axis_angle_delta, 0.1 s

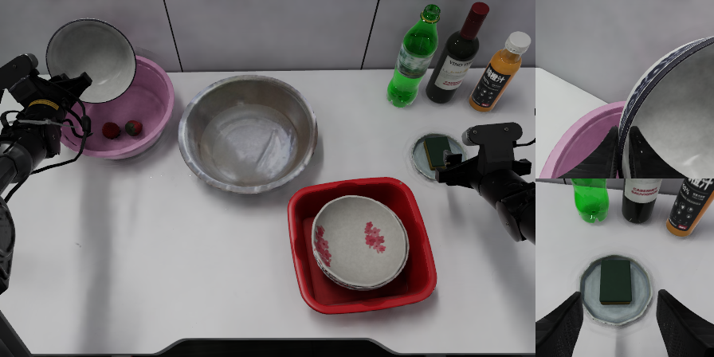R 419 -321 117, 76 3 -64, 9 -99 6, 57. L 551 405 151, 87 17 -47, 35 -87 33, 8. Camera 2 1 846, 45 3 -89, 2 -100 -2

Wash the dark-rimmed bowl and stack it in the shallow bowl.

right position: -0.2 -0.1 0.1; rotation: -0.36 0.63 -0.69 0.5; gripper: 5.7
left position: 0.7 0.6 2.5; rotation: 0.79 -0.58 -0.21 19.4; gripper: 0.0
